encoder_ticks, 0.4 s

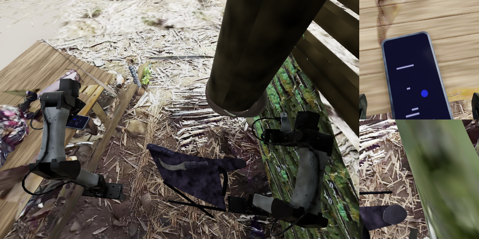R joints -12 76 98 -85 -7 -11, 271 -436 703, 47 3 -88, 3 -100 -2, 98. L joints 10 89 109 -89 -34 -56, 279 544 722, 20 61 -77, 95 -31 0, 97. Camera -94 -20 1378, 52 4 -85, 10 -99 2
1914,2918,3164,1085,1968,1918,98,2158,3060,3293,1030,1656,1412,97

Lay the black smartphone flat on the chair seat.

1914,2918,3164,1085,1968,1918,98,2203,3113,3317,997,1685,1340,98
